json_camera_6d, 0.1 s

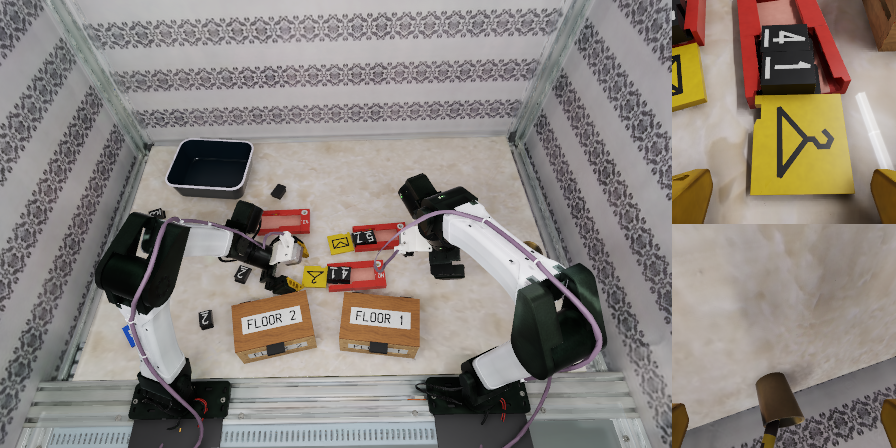R 251 50 878, 41 25 88, 0 -96 27, 93. L -84 112 975, 83 36 42, -10 84 -53, 77. Camera 893, -3 -56 -83
{"right": {"position": [0.251, 0.050, 0.878], "rotation": [-0.911, 0.107, 0.398, 0.005, -0.963, 0.269], "gripper": 0.093}, "left": {"position": [-0.084, 0.112, 0.975], "rotation": [0.550, -0.397, -0.734, -0.098, 0.843, -0.529], "gripper": 0.077}}

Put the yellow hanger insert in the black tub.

{"right": {"position": [0.203, 0.062, 0.884], "rotation": [-0.987, 0.069, 0.147, -0.005, -0.918, 0.396], "gripper": 0.093}, "left": {"position": [-0.072, 0.123, 0.979], "rotation": [0.533, -0.429, -0.729, -0.089, 0.829, -0.552], "gripper": 0.076}}
